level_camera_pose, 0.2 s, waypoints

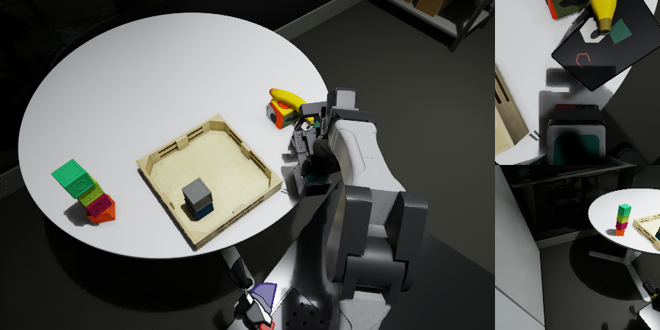R 179 689 390, -8 94 34, 98 2 18, 67. Camera 767, 1 86 51, 100 -1 0
R545672347492594534598502518067

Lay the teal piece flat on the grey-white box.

R545664346493592539599500517061
